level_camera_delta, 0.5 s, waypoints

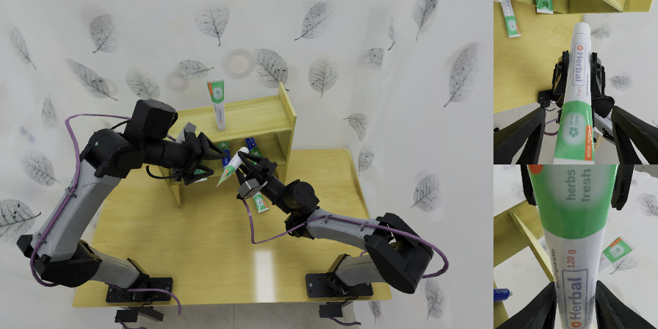R -35 593 431, -75 -42 51, 56 -81 16, 32. L -88 546 386, 76 61 22, 57 -79 23, 59. Camera 959, -2 82 57, 100 2 0

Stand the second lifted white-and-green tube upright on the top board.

R522493510484507515490 L465486494495495500501
